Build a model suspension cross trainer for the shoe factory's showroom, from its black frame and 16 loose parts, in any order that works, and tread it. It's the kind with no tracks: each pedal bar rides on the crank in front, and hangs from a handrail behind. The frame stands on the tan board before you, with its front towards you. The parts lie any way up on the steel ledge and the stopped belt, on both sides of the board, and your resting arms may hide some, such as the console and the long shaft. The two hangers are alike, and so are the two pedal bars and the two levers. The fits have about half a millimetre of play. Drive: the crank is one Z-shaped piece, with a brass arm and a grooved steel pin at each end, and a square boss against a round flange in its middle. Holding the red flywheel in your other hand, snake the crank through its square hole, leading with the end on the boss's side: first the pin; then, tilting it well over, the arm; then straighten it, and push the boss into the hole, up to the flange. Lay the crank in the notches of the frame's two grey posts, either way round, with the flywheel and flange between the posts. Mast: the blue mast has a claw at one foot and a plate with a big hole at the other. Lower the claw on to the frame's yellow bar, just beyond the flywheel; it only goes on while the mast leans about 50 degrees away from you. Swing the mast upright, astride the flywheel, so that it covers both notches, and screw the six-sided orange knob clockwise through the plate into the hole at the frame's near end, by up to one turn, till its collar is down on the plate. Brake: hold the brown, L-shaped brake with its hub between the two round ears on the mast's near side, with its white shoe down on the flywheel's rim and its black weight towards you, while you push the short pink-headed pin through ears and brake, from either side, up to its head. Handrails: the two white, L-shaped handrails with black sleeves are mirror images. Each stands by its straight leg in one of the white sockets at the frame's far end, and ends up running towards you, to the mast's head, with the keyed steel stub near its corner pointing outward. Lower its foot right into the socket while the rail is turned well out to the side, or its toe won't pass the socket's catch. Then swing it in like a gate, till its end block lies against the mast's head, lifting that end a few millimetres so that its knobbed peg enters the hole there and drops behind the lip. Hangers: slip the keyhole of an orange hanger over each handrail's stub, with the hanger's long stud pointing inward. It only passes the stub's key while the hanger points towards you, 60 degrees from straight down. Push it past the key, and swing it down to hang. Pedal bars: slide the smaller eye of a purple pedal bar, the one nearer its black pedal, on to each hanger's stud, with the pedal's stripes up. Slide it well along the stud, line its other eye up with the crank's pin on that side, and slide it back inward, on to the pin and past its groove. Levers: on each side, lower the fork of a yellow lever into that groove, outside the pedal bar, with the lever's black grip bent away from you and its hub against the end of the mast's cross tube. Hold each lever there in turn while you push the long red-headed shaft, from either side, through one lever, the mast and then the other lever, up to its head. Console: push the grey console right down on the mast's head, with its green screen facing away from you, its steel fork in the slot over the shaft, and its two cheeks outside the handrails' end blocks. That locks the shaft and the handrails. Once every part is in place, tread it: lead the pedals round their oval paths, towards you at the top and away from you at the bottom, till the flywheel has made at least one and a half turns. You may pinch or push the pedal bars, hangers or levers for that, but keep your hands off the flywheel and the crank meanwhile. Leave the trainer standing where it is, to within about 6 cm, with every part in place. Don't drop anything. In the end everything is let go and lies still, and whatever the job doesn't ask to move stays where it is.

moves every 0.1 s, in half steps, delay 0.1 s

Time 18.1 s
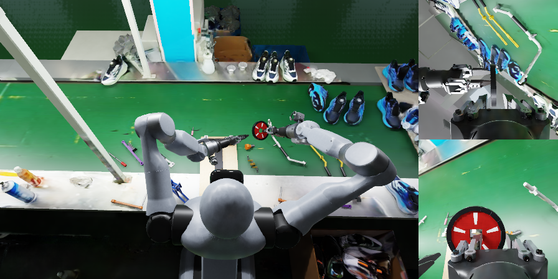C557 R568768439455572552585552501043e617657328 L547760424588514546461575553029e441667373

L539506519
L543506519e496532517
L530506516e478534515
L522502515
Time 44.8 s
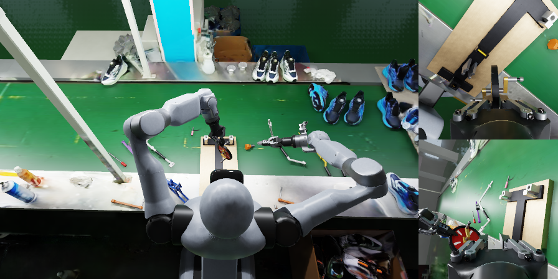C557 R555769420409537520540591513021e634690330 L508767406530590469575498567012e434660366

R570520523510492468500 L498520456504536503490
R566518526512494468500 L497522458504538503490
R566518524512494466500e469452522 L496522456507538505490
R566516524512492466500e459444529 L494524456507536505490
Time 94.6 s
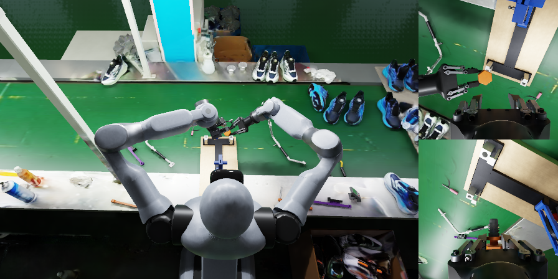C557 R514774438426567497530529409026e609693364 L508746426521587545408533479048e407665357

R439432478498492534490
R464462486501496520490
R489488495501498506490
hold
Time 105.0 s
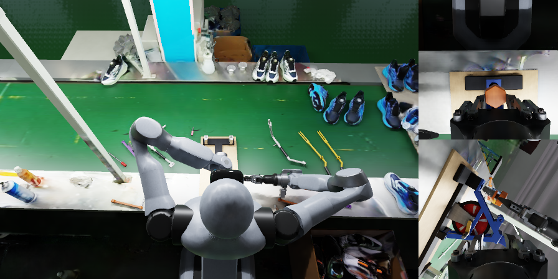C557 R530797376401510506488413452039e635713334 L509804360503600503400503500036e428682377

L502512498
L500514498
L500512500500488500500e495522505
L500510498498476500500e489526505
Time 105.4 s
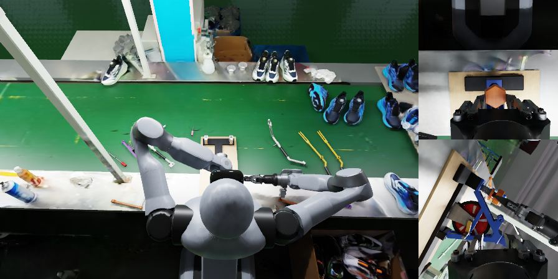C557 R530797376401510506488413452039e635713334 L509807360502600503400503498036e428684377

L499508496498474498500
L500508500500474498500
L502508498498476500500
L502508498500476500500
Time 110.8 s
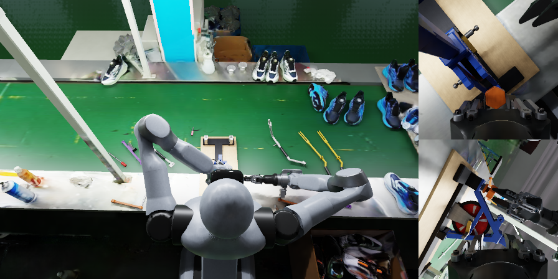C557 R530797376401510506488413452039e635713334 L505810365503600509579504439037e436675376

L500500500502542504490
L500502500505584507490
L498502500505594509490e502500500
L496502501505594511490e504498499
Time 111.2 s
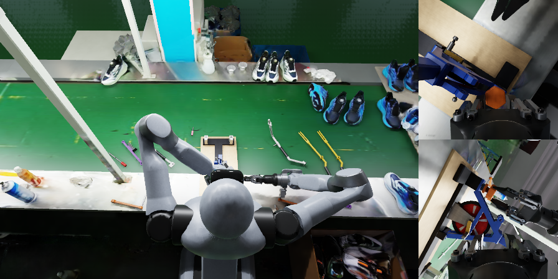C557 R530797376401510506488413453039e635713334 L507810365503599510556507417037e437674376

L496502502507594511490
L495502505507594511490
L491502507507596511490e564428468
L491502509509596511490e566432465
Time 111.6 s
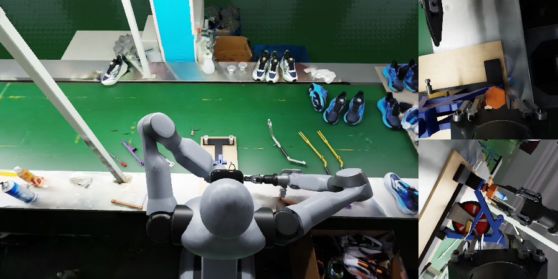C557 R530797376401510506488413453039e635713334 L510810363505599511476512404037e443668373

L491502511509596511490
L492502513509596511490
L494502513509596511490
L494502513509594511490e511492495
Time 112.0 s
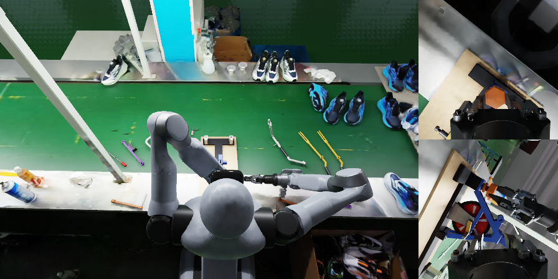C557 R530797376401510506488413453039e635713334 L510811360508599512417513446037e455657367

L496500513509594511490e492504503
L497500510507592509490
L497500510507592509490
L497502510509594509490e493506505
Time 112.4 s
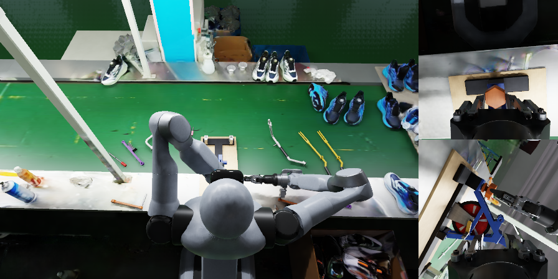C557 R530797376401510506488413453039e635713334 L509811359509599511401508508037e457655366

L498502512509594509490e487508508
L497500510507594509490
L497500510507594511490
L497500510509594511490e477516513
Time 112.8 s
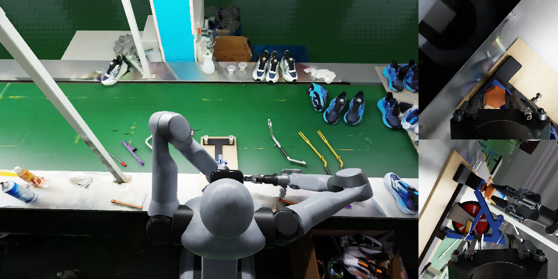C557 R530797376401510506488413453039e635713334 L507812358511599508432501574036e457656366

L499500510509594509490e462526521
L501502510507592507490
L499502510507594509490
L499500508507594509490e491510507
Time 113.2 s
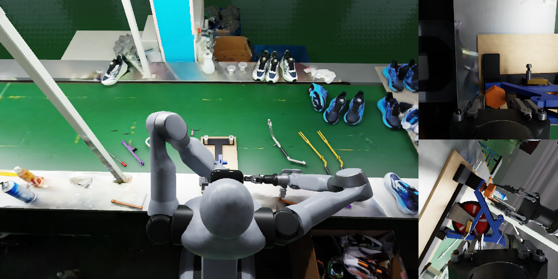C557 R530797376401510506488413453039e635713334 L504812359509599506509493599037e453659368

L501500508505552505490e483514510
L503500506502510500490
L503500506
L503500506
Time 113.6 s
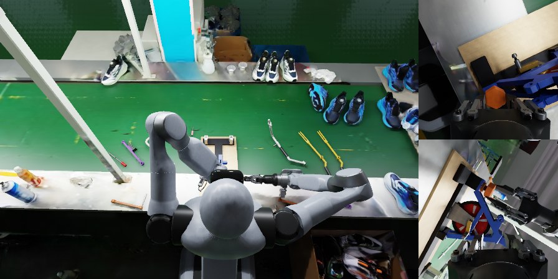C557 R530797376401510506488413453039e635713334 L503812360507600506540492591037e453659369

L503500506
L503500506
L501500506
L503500506
L503500506
L503500506
L503500506
L503500506
L503500506
L503500506502522502490
L503500506504546503490
L501500506504554503490e504498499
L501500506505556505490e494504503
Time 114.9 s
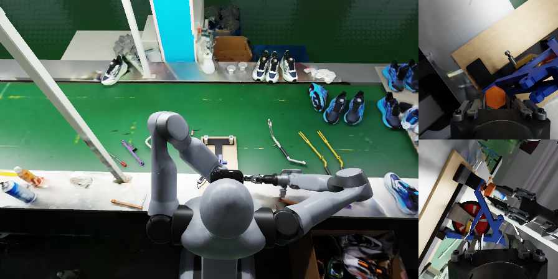C557 R530797376401510506488413453039e635713334 L503813360507600505555492583037e455658368

L502500504505552505490
L502500504505552505490
L501500504504554503490e505496495
L501500504502556504490e492504503
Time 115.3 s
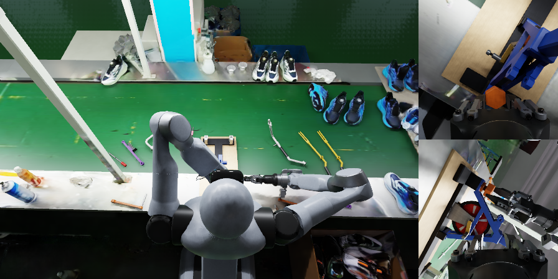C557 R530797376401510506488413453039e635713334 L503813362505600506587493548037e457657367

L500500502502530502490
hold
hold
hold
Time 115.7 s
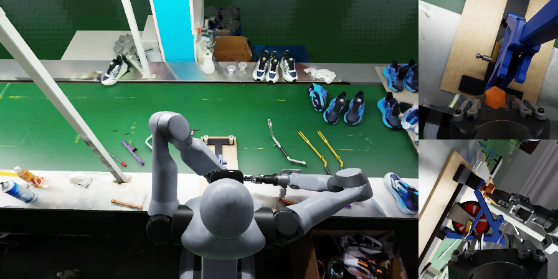C557 R530797376401510506488413453039e635713334 L503813363505600506595493531037e456657367

hold
L500500500501524504490
L500500500503546506490
L500500502505554505490e496504502
L500498502505556505490e494504503
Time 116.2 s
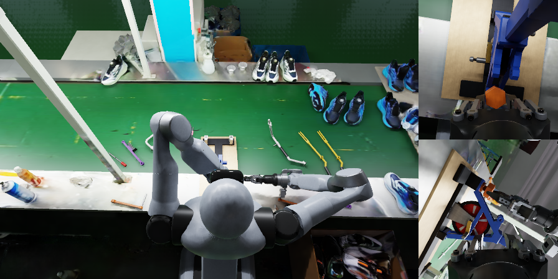C557 R530797376401510506488413453039e635713334 L503813364504600507599495509037e457657367

L500498500501530504490
L500500498500506502490
hold
hold
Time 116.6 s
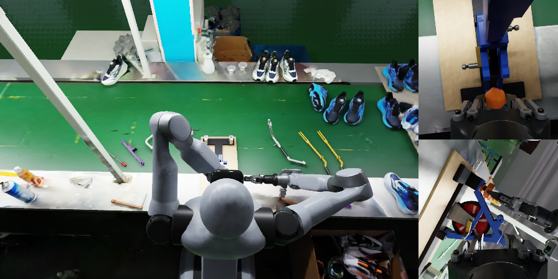C557 R530797376401510506488413453039e635713334 L504812365504600508600497491038e456658367

hold
hold
L500500498498502500514
L500500498498502500506
hold
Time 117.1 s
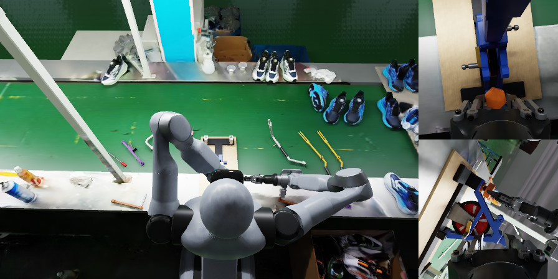C557 R530797376401510506488413453039e635713334 L504812364503600507599497490042e457657367

hold
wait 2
L500486500
L498472498
L496452497
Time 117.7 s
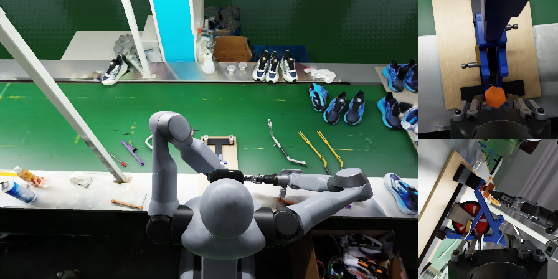C557 R530797376401510506488413453039e635713334 L504811364503600507599497490044e455656366

L495440495e450468472
L500460498e462484485
L502488498
hold
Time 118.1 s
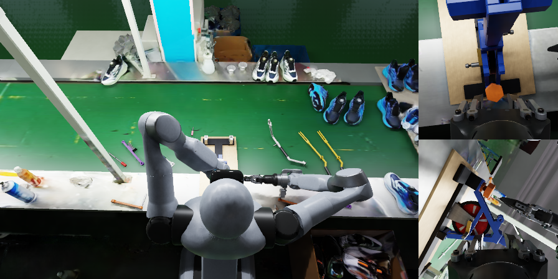C557 R530797376401510506488413453039e635713334 L504803363504600507599497490044e449652363

hold
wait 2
R517504492489508491493 L481488508498494496490
R534510482480518482493 L462478519495488491490
R543508476479522478495 L455472528493486489493
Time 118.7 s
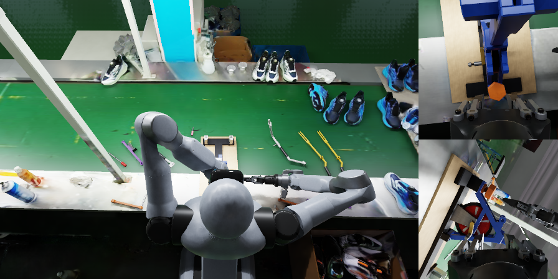C557 R533799375402515509482411458035e637712329 L501801364505600506600495492039e444651361

R537504475479522478500 L455474524493486491500
R535502477479522480500 L457474528495486491500e438478455
R535502477478522483500 L457474526493486489500e449474450
R538502479479522480500 L453474530493486489500
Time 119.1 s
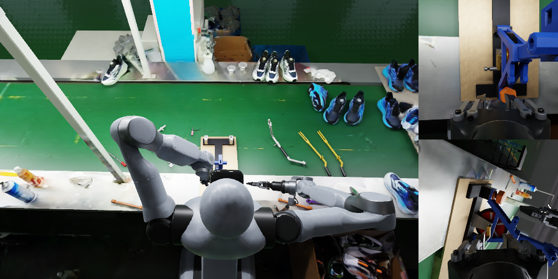C557 R542802370408535521461410479033e643709303 L492796368513599500599487502035e428648354

R536500481481522480500 L454474534495484491500
R531496488484520484500 L453474540492480487500e448492454
R527494491486518486500 L447474545490480485500e448494452
R523498491488514487500 L447476547492480487500
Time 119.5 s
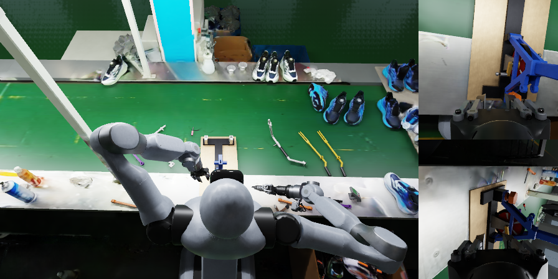C557 R550804365418551527447415500033e641716274 L483791373522597495597479514035e416647345

R524500485486514486500e486490455 L452480548492478485500
R532504482484518484500e487478459 L450480553490474483500
R524502485488512487500 L459486545494478487500
R526506483484514486500 L462490549494478487500
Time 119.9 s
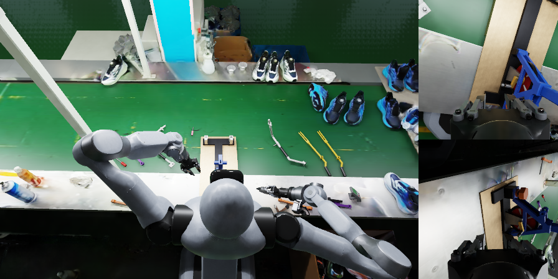C557 R556805362428563530439422515033e638715264 L473788381533594492590470531035e404650338

R536508481479518480500 L460490553490474483500
R520502485488512487500e494472487 L467494544493480489500
R521502487488512487500e497466492 L469502542493480489500e462538499
R535510475480518482500 L468502550490474481500e452554500
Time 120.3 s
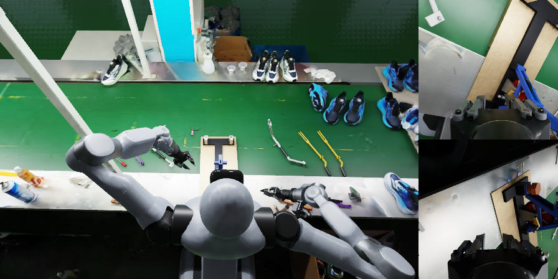C557 R563807359439574529433432531033e636712259 L467786389544590492582464546035e397655337

R541508477479520478500 L464508565487468479500
R539508477479522478500 L466512567488468481500
R537506477479522478500 L468518565488468483500e465560510
R539508477479520478500 L472522564490468483500e459568507
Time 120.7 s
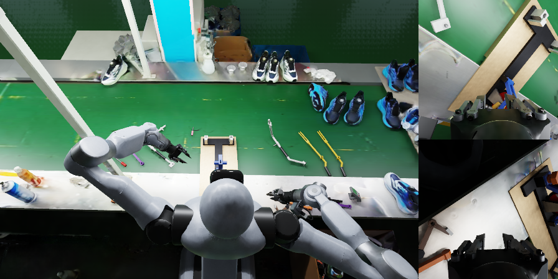C557 R571809353456586524431450552033e635709257 L462788400557582495564459565035e390664338

R540508479479520478500 L482522565490466481500
R539508477477520479500 L486526562490466483500
R537508477477520479500e508518519 L486530562490466485500e479558513
R540508479479520478500e511522523 L487532560490466485500e475566511
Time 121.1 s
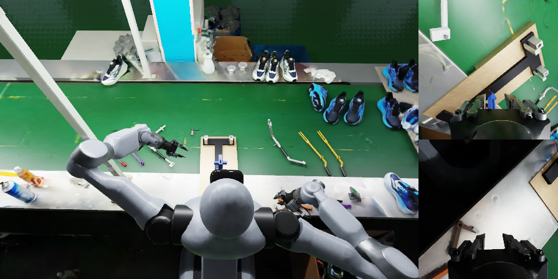C557 R579811349471595516433469568033e636708259 L460791410567574503544458579035e386674341

R536506481479520480500 L493532559490466483500
R538508479479520478500 L497534559490466485500
R540508481479520478500 L497540557490466487500
R540510479477522479500 L501540554490468487500e494552517
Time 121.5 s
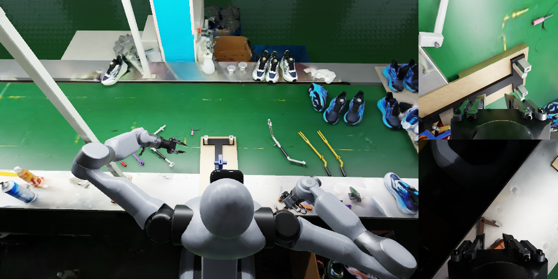C557 R589813342491600501443494582033e639710267 L459799424573566517513461591035e383685345

R527506489486512488500 L503542554490466487500e494554515
R508502499 L505538554490464487500
L506540550489466489500
L508540549491466489500
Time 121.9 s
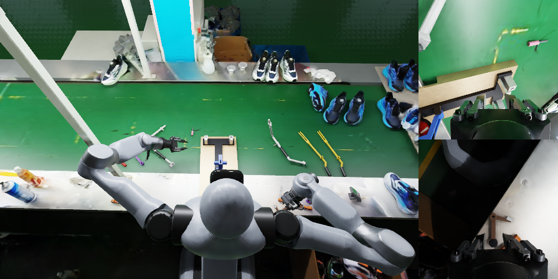C557 R593814340498600493449505586033e641710273 L461806435573561531486468594035e383694349

L508540547491466491500
L510540543489466491500
L513536543491466491500
L511536541491466493500
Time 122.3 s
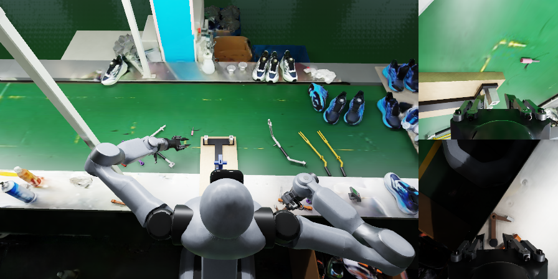C557 R593814340498600493449505586033e641710273 L463813445567559546460477588035e386699354

L513534537489466493500
L515532536489466493500
L514530532489466493500
L514528530489464493500
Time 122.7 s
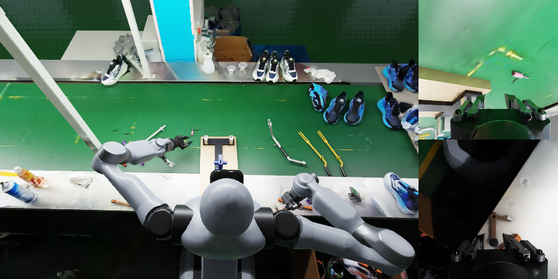C557 R593814340498600493449505586033e641710273 L464819453557559557439484578035e390703358

L512522529489464495500
L513520525489466495500
L511514523489466495500
L509514521487466496500
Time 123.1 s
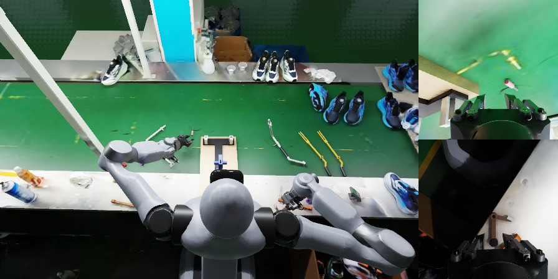C557 R593814340498600493449505586033e641710273 L465824461540563567417494556035e394707362

L506506519488466498500
L505502520488466498500
L502496516490470497500
L500494512490472499500
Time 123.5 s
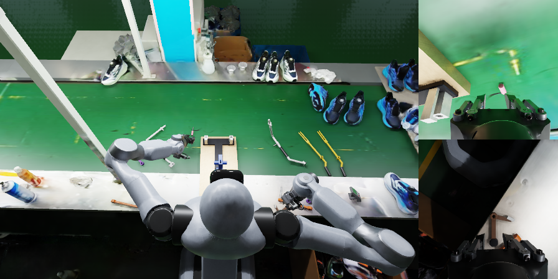C557 R593814340498600493449505586033e641710273 L465826465524569569406500533035e398709366

L497494508492478499500
L501492508494482499500
L491492509492478501500
L495488509492476499500
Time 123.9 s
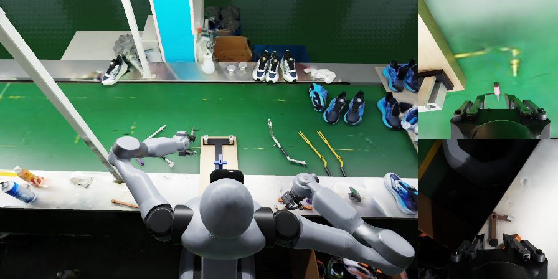C557 R593814340498600493449505586033e641710273 L463825467512573567401502516035e401709368

L501490508498488498500
L501494508
L499498504
hold
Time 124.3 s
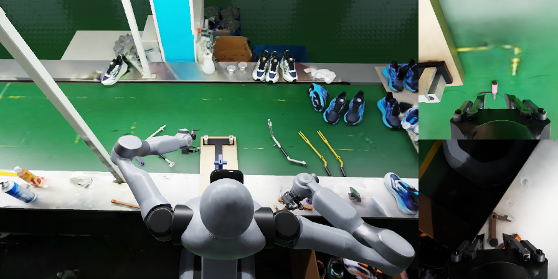C557 R593814340498600493449505586033e641710273 L463824468508575566400503509035e403709369

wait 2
R498530500
R498560500
R499552494
R499542494
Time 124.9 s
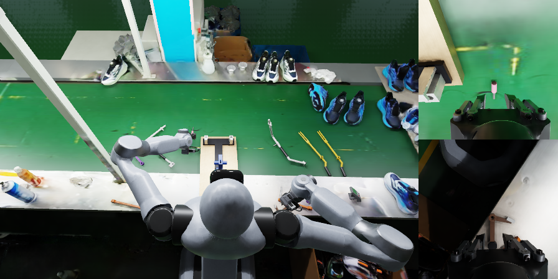C557 R593821341498600494449504586033e642710277 L463824468507575566400502508035e403709369

R498546500
R499538496
R501524496e501508506
R500514500e500508500
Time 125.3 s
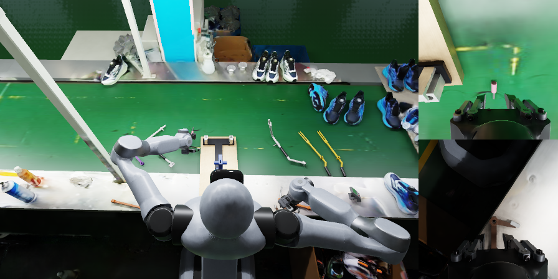C557 R593828340498600493449505586033e643710282 L463823468507575566400502508035e403709369

R501508504
R501502504
R501500504
R499500504502500500468
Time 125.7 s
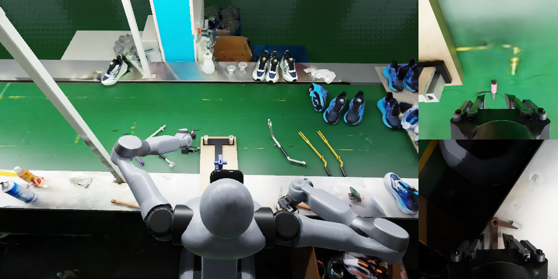C557 R593830340498600493449505586033e643711282 L463823468507575566400502508035e403709369

R499500504502500500468
R498500502502500500480
R498500502502500500492
R498500502502498500492
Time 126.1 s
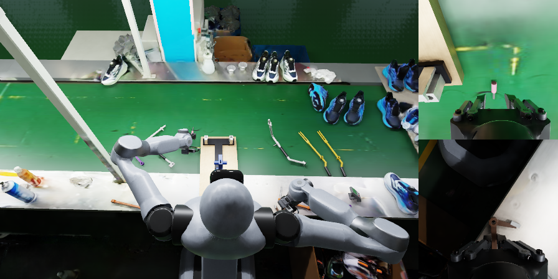C557 R593830340498600493450505586009e643711282 L463823468507575566400502508035e403709369

R498500502500498500492
R498488500
R498478500
R497460504
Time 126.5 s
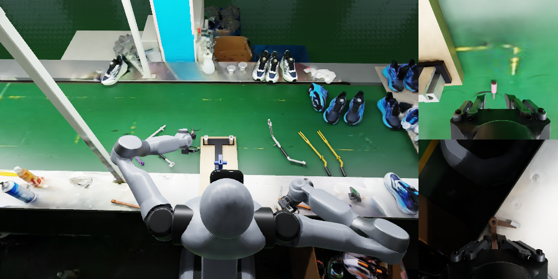C557 R593829340498600492449506586009e643711281 L463823468507575566400502508035e403709369

R495446505
R495438509
R495436509
R497460508
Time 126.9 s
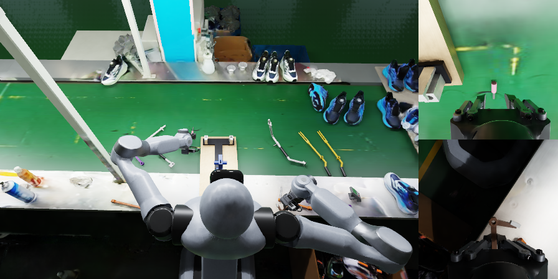C557 R593818339498600492449506586009e642712275 L463823468507575566400502508035e403709369

R497486508
R496498502
R496498502
R496498502
R496498502
R496498502
hold
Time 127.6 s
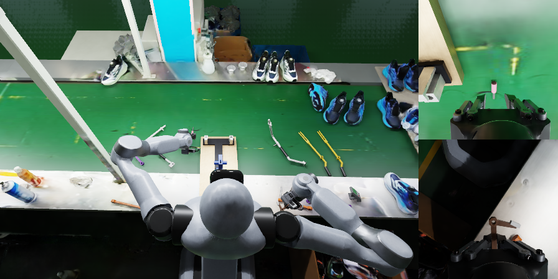C557 R593815340498600493449505586009e641713273 L463823468507575566400502508035e403709370

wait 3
L500522518
L503546538
L500546530
L497538527
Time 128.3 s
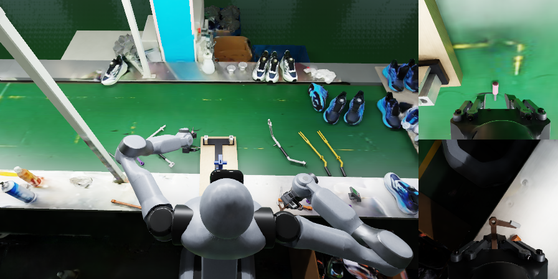C557 R593815340498600493449505586009e641713273 L464828473508574566400503509035e407712372

L498536531
L499532522e533508518
L498522512e526500515
L495510507
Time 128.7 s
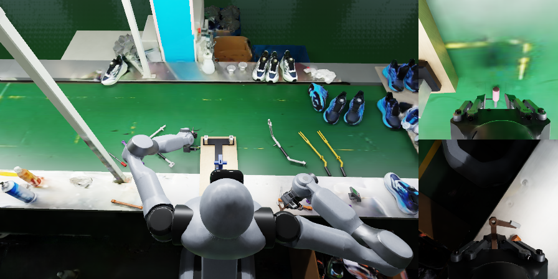C557 R593815340498600493449505586009e641713273 L464835477508575566400503509035e412716375

L497504506
L498504500
L502504498
L501506496498500500466
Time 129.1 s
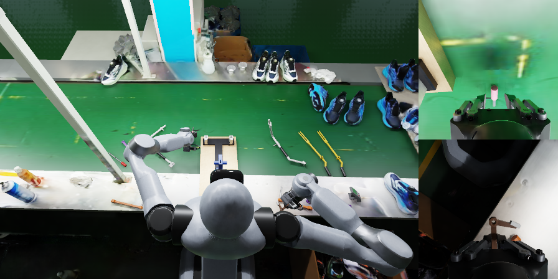C557 R593815340498600493449505586009e641713273 L464835479507574567400502509035e414716376

L501506496498500500466
L499504496500500500478
L499504496500500500490
L499506494498500500490
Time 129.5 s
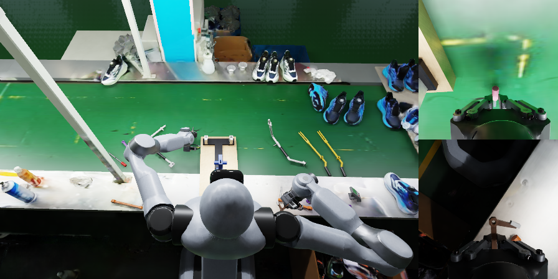C557 R593815340498600493449505586009e641713273 L464835479507574567400502509011e414716376

L499506494498500500490
L499494496
L499484496
L498462498
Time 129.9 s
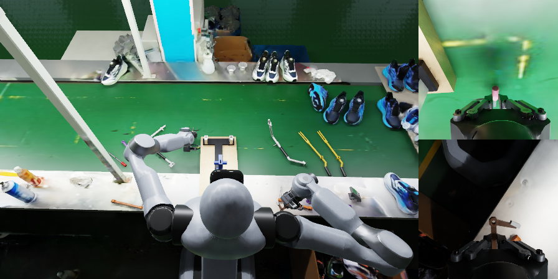C557 R593815340498600493449505586009e641713273 L464834479507574566400502509011e414715376

L498446498e492454497
L500436500e491448495
L502436500
L500464498
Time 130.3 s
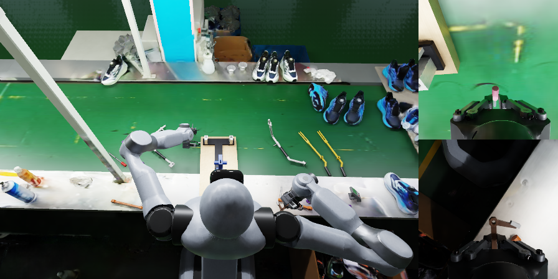C557 R593815340498600493449505586009e641713273 L464824479507574566400502509011e412708375

L500488498
L499502496
L499502496
hold
